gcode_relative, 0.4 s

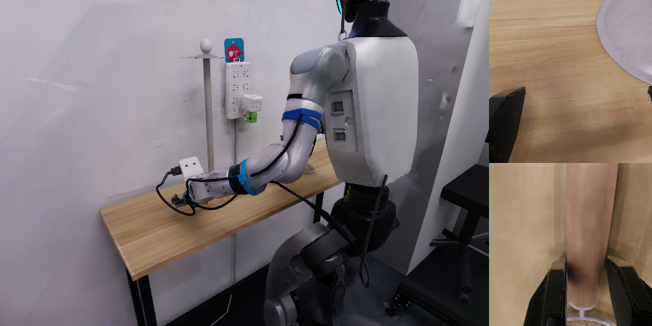R 244 -69 13, -1 0 -100, 100 9 -1, 22. L 266 289 43, 83 -20 -53, -21 -98 5, 80. Camera -348 575 432, 73 -55 -40, -60 -80 0

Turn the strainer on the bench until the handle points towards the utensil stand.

T1 G91 G1 X-2.3 Y-3.1 Z0.1 A-0.1 B-0.3 C-18.4 S0.0
